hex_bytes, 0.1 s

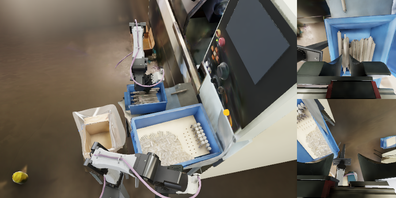R 76 913 153, 45 89 -7, -12 -1 -99, 87. L -4 1128 780, 48 88 6, 11 1 -99, 24. Camera 1223, 0 85 53, 100 0 0

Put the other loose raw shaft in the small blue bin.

8008008008008008000008058137DB8007E4800B8F
